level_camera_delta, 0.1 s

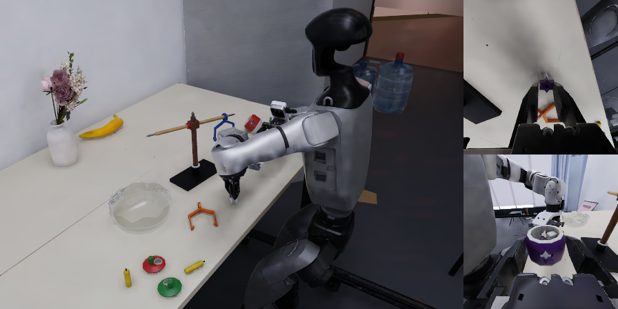R 106 587 1028, -48 0 -88, -88 6 48, 60. L 8 684 900, 5 100 -1, 43 -4 -90, 21. Camera 718, 0 52 85, 100 0 0

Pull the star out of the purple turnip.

R500500500500500500484 L497503501500500502487
